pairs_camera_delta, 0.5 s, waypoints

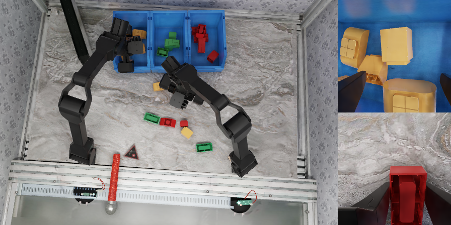R 56 -80 1244, 0 19 98, -91 -41 8, 29. L -159 -262 1247, 23 -14 96, 4 99 14, 78. Camera 1223, 0 -20 -98

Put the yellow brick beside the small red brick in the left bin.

R: position x=+3 y=-10 z=-39 rotation rx=+0.4 ry=-1.0 rz=+3.5 grip=-29 | L: position x=+2 y=+21 z=-43 rotation rx=-0.2 ry=+0.4 rz=+1.6 grip=-1
